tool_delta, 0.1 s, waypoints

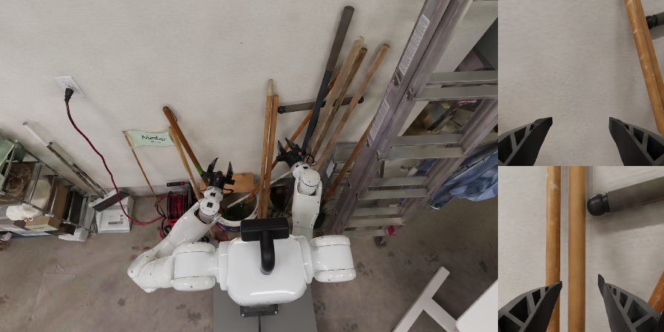R 151 1090 737, -37 10 92, 92 16 35, 39. L -132 1093 632, 19 13 97, 95 22 -22, 57. Camera 2003, -1 87 49, 100 1 0

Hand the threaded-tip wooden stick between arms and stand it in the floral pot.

R482487501500499500499 L525500496500501500499
